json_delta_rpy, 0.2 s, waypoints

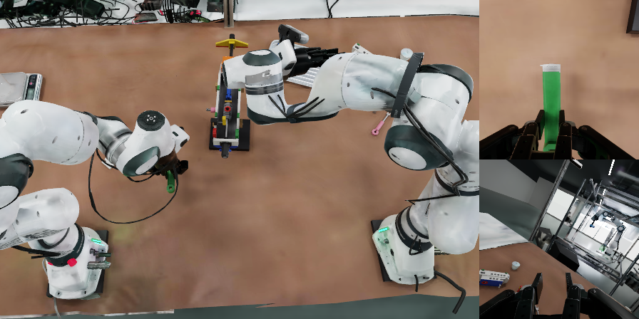R 452 -301 389, 29 -95 -13, -82 -32 47, 36. L 225 228 75, 0 2 -100, 1 -100 -2, 23. Camera -271 20 1221, 43 -2 -90, -4 -100 0

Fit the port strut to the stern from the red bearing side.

{"right": {"position": {"x": 20.6, "y": -15.2, "z": -40.8}, "rotation": {"roll": 7.5, "pitch": -3.9, "yaw": -7.8}, "grip": 0.42}, "left": {"position": {"x": -19.2, "y": -33.6, "z": 7.9}, "rotation": {"roll": -1.3, "pitch": -0.6, "yaw": -10.4}, "grip": 0.00}}
